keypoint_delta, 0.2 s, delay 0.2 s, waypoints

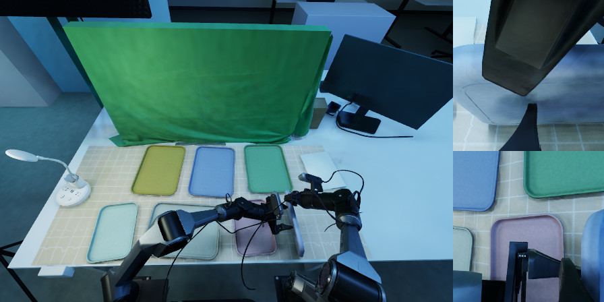R 271 708 332, -40 81 42, 90 43 2, 35. L 257 762 279, 91 41 1, 3 -4 -100, 76. Camera 870, 2 78 63, 100 -2 0

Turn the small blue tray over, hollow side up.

R498500498529514502467484500 L500500499501500498499500507
